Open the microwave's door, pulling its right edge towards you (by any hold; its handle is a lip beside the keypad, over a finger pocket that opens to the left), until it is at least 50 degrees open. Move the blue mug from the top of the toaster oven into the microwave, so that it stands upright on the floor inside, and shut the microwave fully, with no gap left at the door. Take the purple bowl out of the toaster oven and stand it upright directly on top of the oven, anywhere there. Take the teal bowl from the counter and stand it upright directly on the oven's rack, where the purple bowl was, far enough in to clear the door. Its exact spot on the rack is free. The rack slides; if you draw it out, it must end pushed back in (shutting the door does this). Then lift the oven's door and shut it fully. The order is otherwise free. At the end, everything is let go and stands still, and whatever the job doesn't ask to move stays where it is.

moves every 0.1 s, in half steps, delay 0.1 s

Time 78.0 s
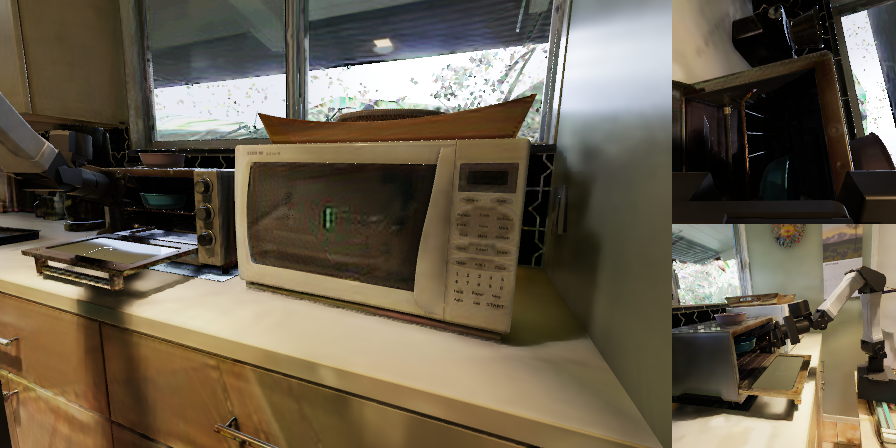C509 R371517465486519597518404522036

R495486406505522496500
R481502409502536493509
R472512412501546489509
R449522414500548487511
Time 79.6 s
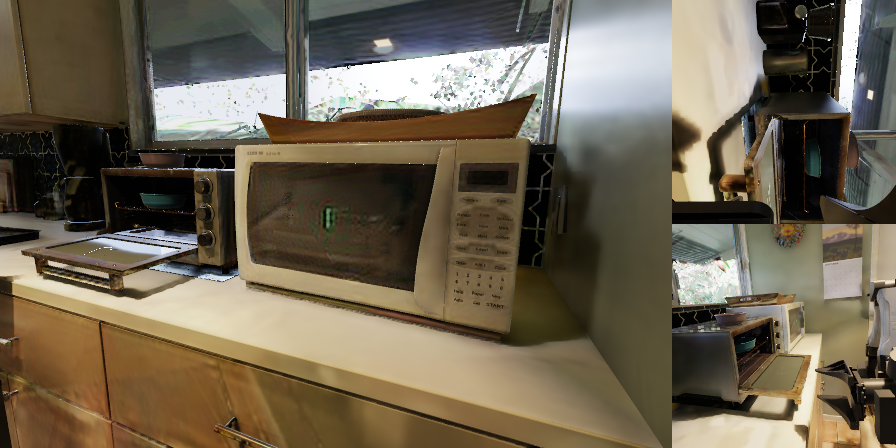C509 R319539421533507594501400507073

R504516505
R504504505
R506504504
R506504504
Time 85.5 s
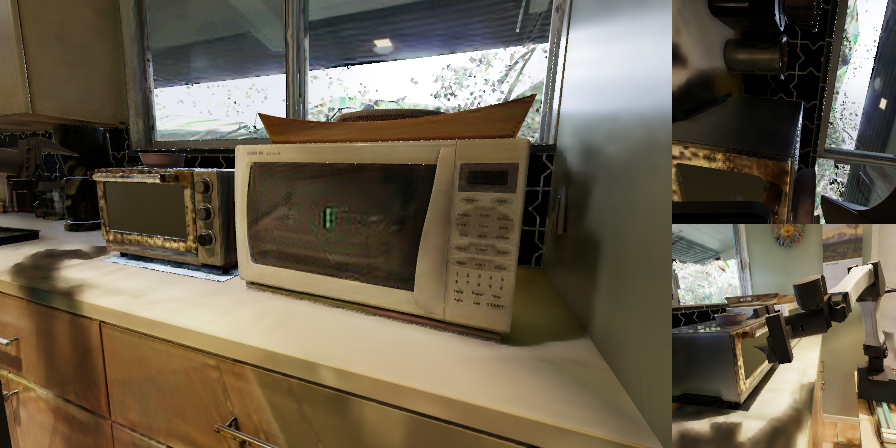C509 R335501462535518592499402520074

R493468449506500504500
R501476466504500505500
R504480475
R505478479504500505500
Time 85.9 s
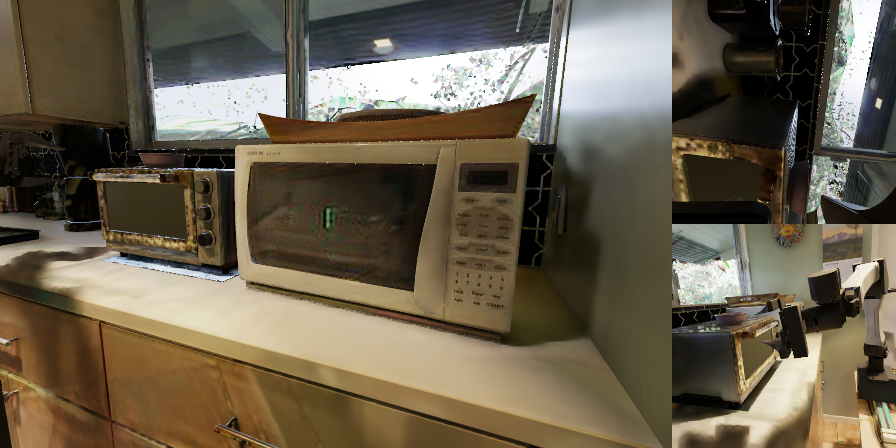C509 R332498456534517592500402518074

R505476479504500505500
R505476479504500505500
R504478482
R500486487
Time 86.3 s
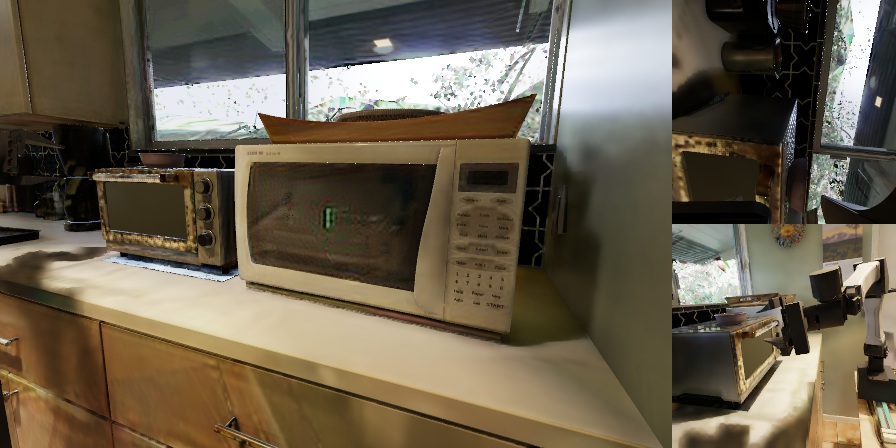C509 R333497454534516593501401517074

R500498494
R499506498
R500508500
hold
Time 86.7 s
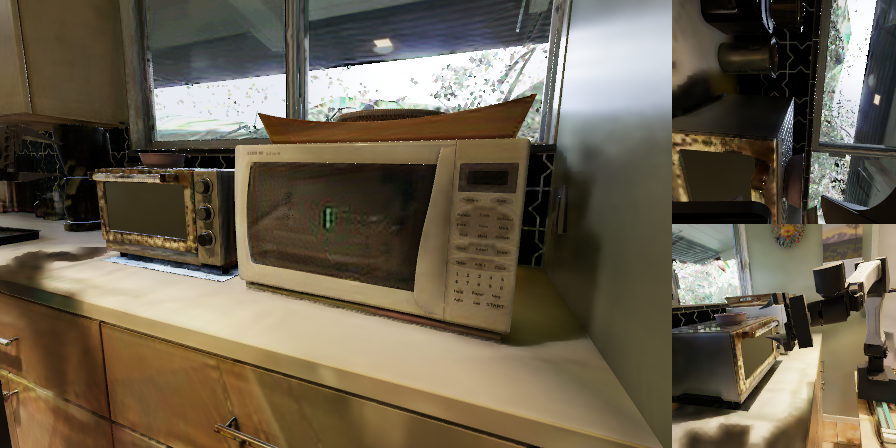C509 R333495453534516593502401516074

hold
hold
hold
hold
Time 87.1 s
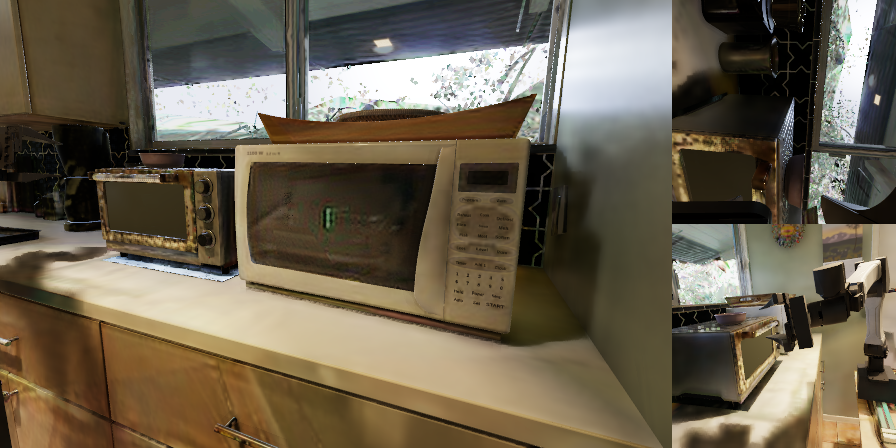C509 R333495453534516593502401516074

hold
hold
hold
hold
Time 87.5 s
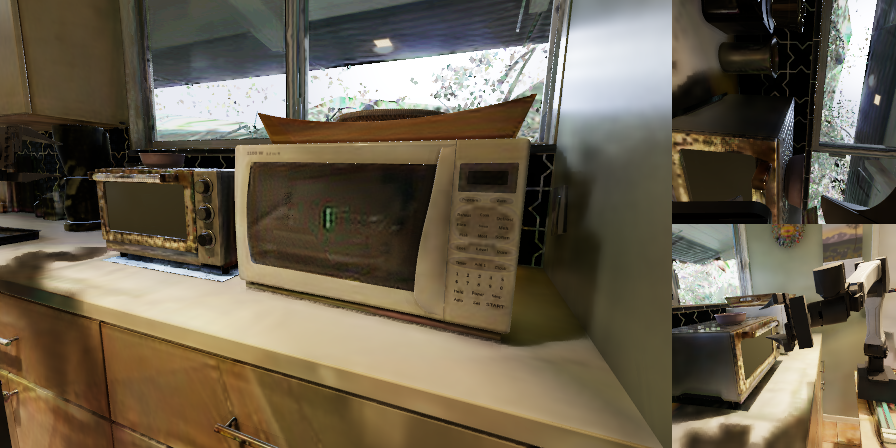C509 R333495453534516593502401516074

hold
hold
hold
hold
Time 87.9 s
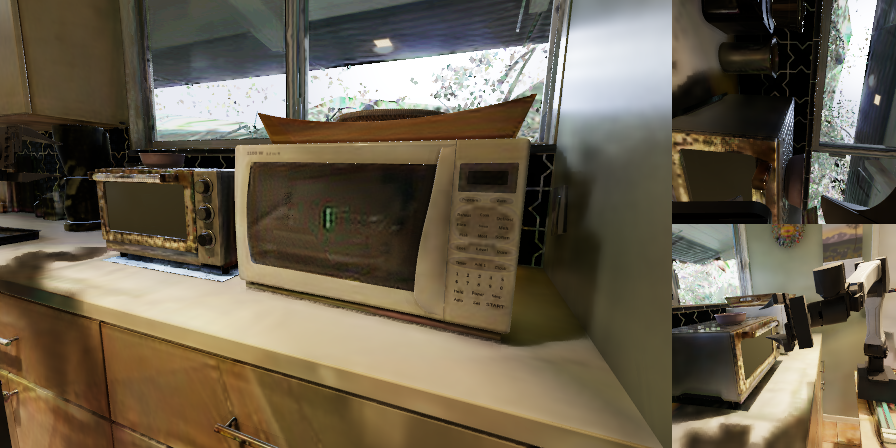C509 R333495453534516593502401516074

done
